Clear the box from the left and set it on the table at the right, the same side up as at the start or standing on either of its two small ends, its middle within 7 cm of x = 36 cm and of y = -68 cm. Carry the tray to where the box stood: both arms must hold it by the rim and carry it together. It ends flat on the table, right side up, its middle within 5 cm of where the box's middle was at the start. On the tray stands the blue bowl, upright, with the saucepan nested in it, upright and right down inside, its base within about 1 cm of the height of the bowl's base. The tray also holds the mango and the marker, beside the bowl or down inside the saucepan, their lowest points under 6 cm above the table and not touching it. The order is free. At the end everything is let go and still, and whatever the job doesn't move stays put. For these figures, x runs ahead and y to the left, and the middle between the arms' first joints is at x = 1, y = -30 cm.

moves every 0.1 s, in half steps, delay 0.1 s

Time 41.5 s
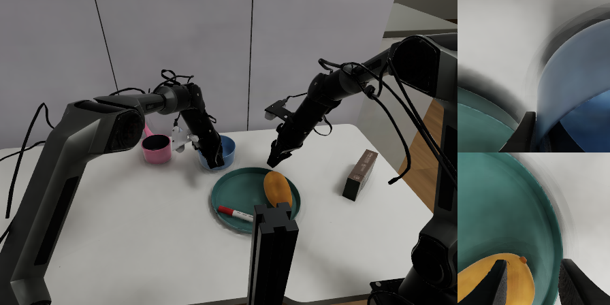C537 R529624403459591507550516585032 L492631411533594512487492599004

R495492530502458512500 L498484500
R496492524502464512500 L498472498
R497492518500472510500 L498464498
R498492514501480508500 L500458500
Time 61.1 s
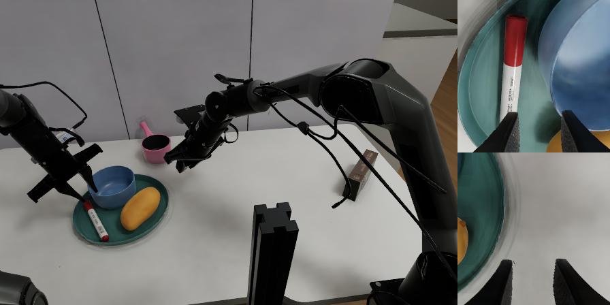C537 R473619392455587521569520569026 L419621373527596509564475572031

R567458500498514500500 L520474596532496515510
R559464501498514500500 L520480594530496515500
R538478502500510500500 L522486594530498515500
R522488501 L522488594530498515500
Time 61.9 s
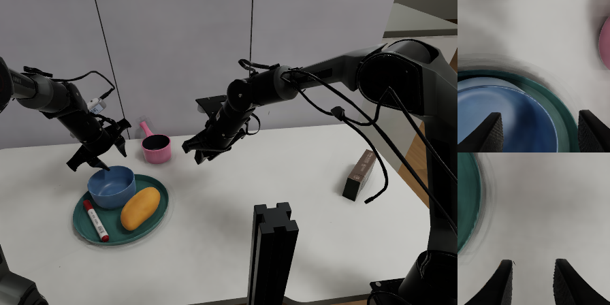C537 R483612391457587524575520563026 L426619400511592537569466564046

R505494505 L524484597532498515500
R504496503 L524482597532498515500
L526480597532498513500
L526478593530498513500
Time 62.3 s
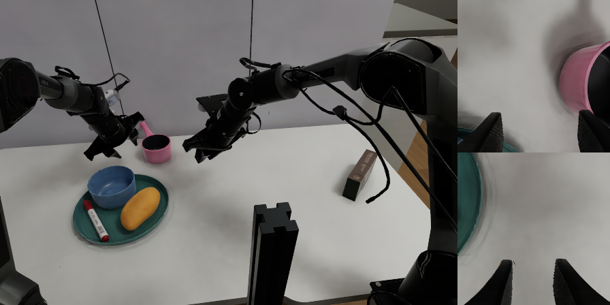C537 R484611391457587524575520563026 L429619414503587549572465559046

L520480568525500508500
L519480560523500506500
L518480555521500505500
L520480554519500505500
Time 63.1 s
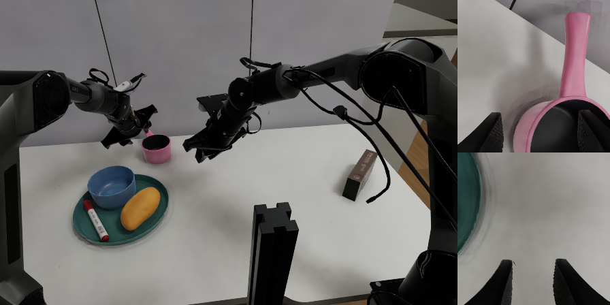C537 R484611391457587524575520562026 L432619429495579562576463554046

L518480531514502500500
L519480531514502500500
L519480531514502500500
L518480527512502500500
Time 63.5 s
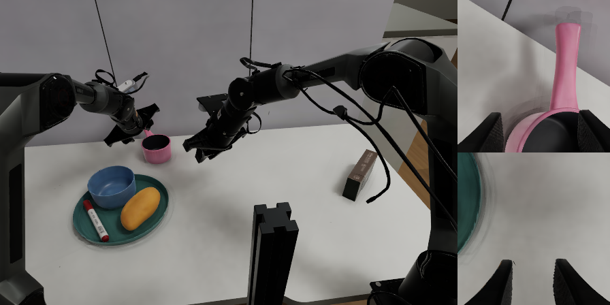C537 R484611391457587524575520562026 L433619432493576564576463553046

L517482521510502498500
L516482517509502497500
L514482514509502497500
L514480512509502497500
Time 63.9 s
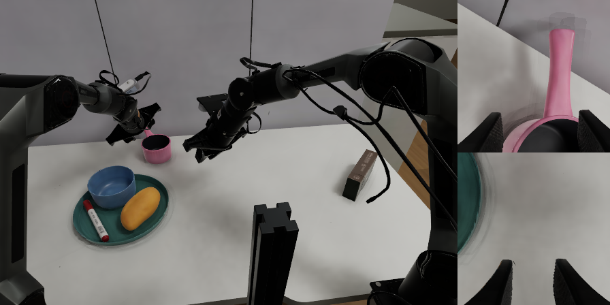C537 R484611391457587524575520562026 L433619433492575565576463553046

L514482512507502497500
L513484510507502497500
L509488507
L504494503
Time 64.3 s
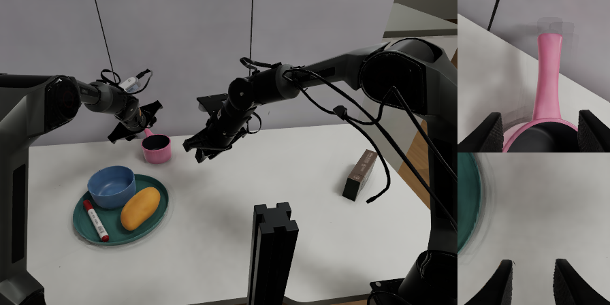C537 R484611391457587524575520562026 L435617435493574567577461551046

L500496500
hold
hold
L497508518
L495520536
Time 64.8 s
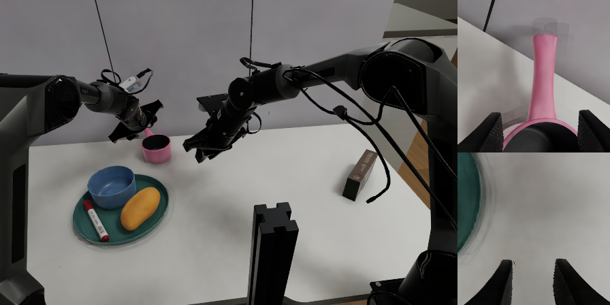C537 R484611391457587524575520562026 L435617435494573568577460550046

L493532545
L487546543498500500500
L485548532
L484546528
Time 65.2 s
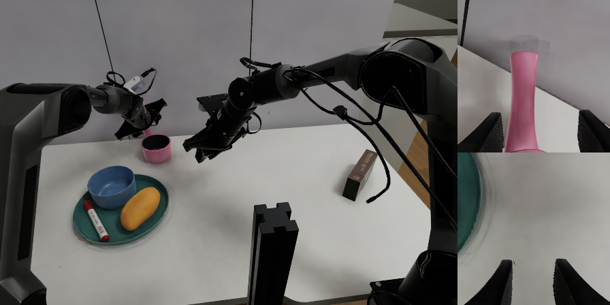C537 R484611391457587524575520562026 L436620443495572570577458548046

L485536522
L485530516
L487522506
L486516500
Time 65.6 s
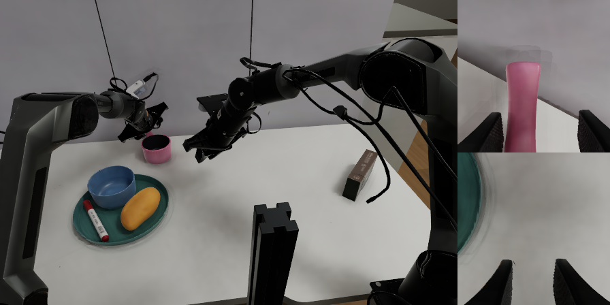C537 R484611391457587524575520562026 L436625447496571570577458548046

L486514498
L486512498
L486512498
L486514496
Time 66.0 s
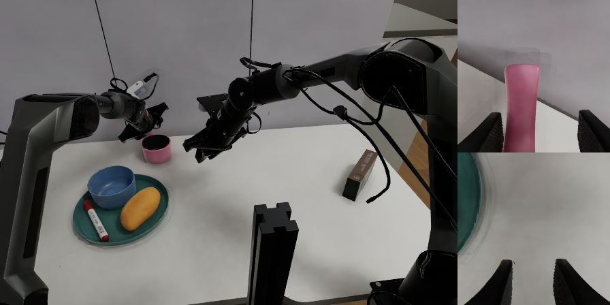C537 R484611391457587524575520562026 L436625447496571570577458548046

L488512496496498501460
L492508497498498502460
L496502499500500502470
L500500500500500500482
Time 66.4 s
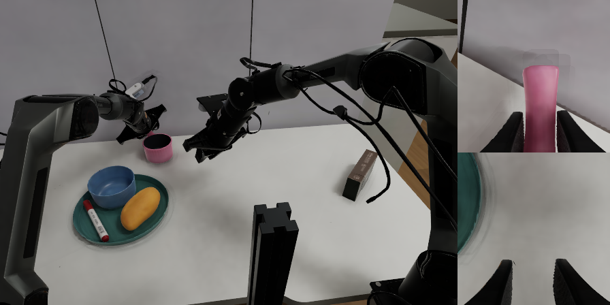C537 R484611391457587524575520562026 L434627447494573568577459550019

L502498500500500500482
L500498500500500500482
L500476500
L500452498
L500438498
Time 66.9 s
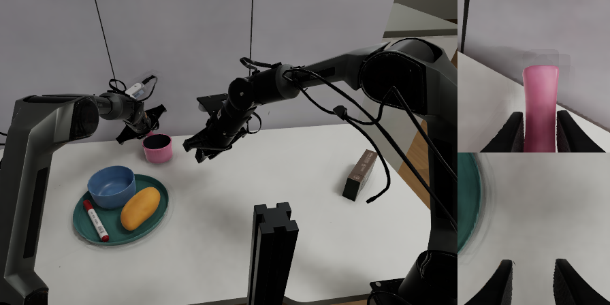C537 R484611391457587524575520562026 L434627446494574567577460550019

L502426502
L503442505
L503462505
L502478502
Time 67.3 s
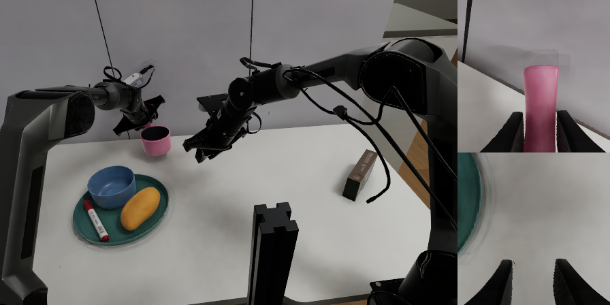C537 R484611391457587524575520562026 L434619447494574567577460551019

L502484502
L502484502
L502484502
L502484502
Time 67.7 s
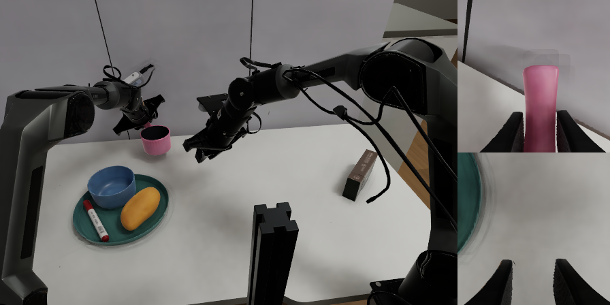C537 R484611391457587524575520562026 L434619446494574567577460551019

L502488502
L502494502
L500498500
hold
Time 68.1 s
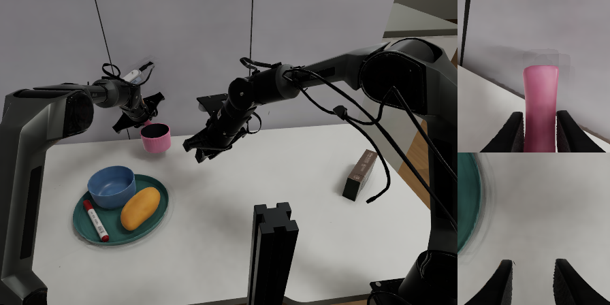C537 R484611391457587524575520562026 L434617447494573568577460550019

hold
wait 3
L500490488502508500490
L502480474502518502490
L501474466502524502490
